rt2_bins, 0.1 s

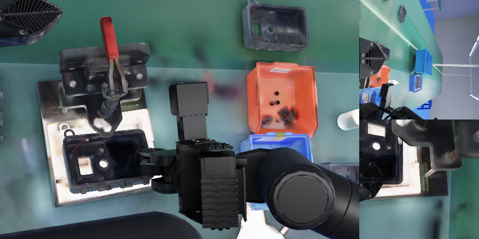R 229 -185 94, 25 14 -96, 11 -99 -12, 4. L 347 -16 380, 22 -95 -21, -97 -23 0, 0. Camera 147 -3 866, 17 -29 -94, -6 -96 28

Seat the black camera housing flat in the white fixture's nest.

0 130 128 128 127 123 128 255 128 128 128 128 128 128 255
